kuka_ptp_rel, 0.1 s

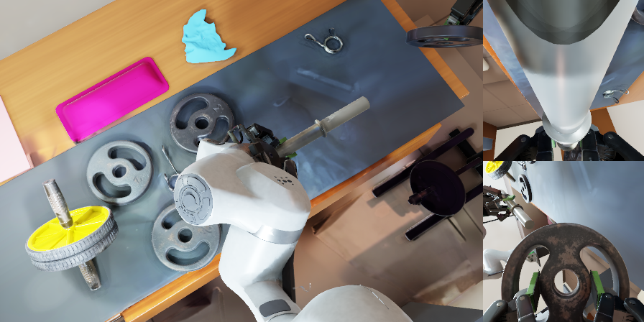R joints -31 59 -2 -53 37 65 -40, 581 -480 173, -27 80 -53, 0 -55 -83, 64. L joints 110 -33 -135 -114 -85 134 -54, 560 -85 137, 13 -59 -80, 99 -1 17, 28. Camera 390 119 1005, 22 -14 -97, -53 -85 0

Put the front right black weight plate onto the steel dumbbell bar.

R: PTP_REL {A1 -1.14, A2 0.44, A3 0.47, A4 -1.09, A5 2.30, A6 0.03, A7 2.49}
R: GRIP(24.1)
L: PTP_REL {A1 -0.30, A2 -0.99, A3 -0.65, A4 1.58, A5 0.02, A6 0.60, A7 -1.24}
L: GRIP(0.0)
